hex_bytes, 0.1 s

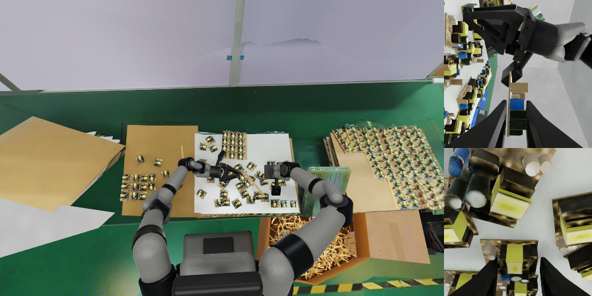R 263 1147 373, 2 96 26, -100 1 1, 34. L 90 1077 341, 99 -2 -11, -2 -100 2, 16. Camera 1163, 1 91 40, 100 -1 0

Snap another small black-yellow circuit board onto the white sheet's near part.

7EF82776C7D880E7CB992800800800800800800FFF
